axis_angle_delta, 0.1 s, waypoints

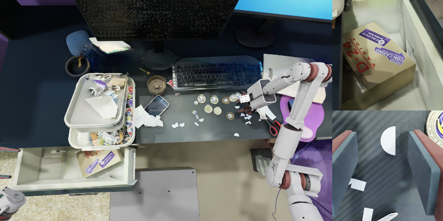R 531 -416 29, -1 0 -100, 100 6 -1, 34. L 327 449 118, -16 -91 -39, -98 17 -1, 78. Camera 347 -52 704, 25 -4 -97, -4 -100 3

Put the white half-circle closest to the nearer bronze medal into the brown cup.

right position: 0.2 0.0 -0.1; rotation: -0.26 -0.08 -0.96 0.8; gripper: 3.3
left position: 0.1 0.0 0.0; rotation: 0.53 0.45 0.72 0.4
